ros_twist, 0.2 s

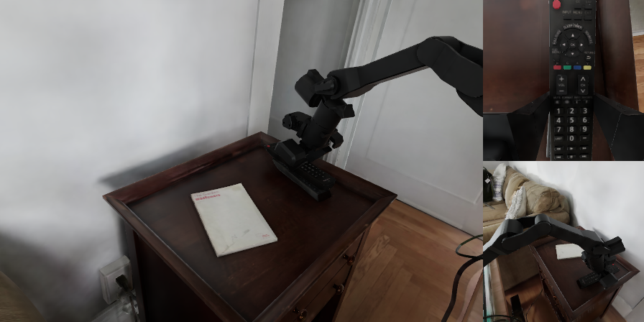R 537 -136 40, 31 -2 -95, -8 -100 0, 45. Camera 173 455 442, 59 -62 -51, -69 -72 7

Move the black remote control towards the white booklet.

twist: {linear: {x: -0.002, y: 0.013, z: 0.055}, angular: {x: 0.00, y: 0.00, z: 0.00}}
gripper: {position: 0.036}
